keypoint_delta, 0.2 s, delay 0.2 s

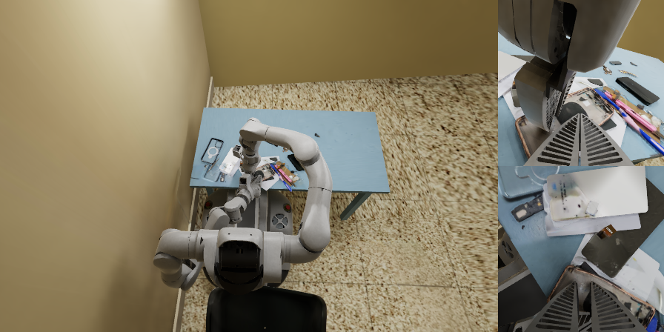R 4 1332 670, 2 100 0, 54 -1 84, 18. L 48 1332 654, 37 55 75, 92 -31 -23, 0. Camera 1354, 0 88 48, 100 1 0

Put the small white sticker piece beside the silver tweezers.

R500505499501501502496501495 L499504499500503498500503498
